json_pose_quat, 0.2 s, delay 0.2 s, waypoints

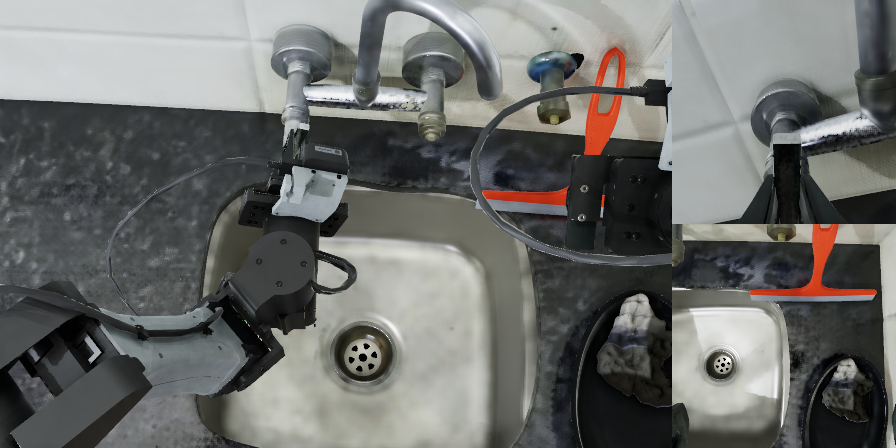R 281 -271 522, 48 1 -88, 2 -100 0, 98. L 390 19 380, 100 3 -1, 3 -96 -28, 13. Camera 40 -47 1023, 38 3 -93, 7 -100 0
{"right": {"position": [0.281, -0.271, 0.522], "rotation": [0.004, -0.969, -0.008, -0.247], "gripper": 0.098}, "left": {"position": [0.390, 0.019, 0.380], "rotation": [0.109, -0.707, 0.087, -0.694], "gripper": 0.013}}

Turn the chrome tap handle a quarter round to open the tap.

{"left": {"position": [0.393, 0.032, 0.384], "rotation": [-0.061, -0.707, -0.070, -0.701], "gripper": 0.000}}
